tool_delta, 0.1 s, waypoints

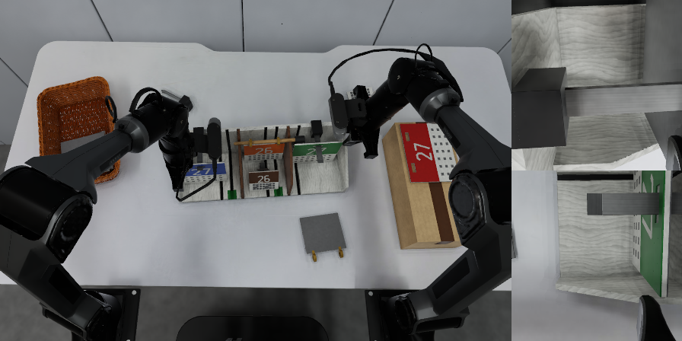R 210 721 368, -25 97 1, -6 -3 100, 24. L -154 757 308, -2 100 1, 7 1 -100, 5. Camera 877, 1 93 37, 100 -1 0

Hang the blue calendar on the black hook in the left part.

R500500499499500500499 L499493502502500500495
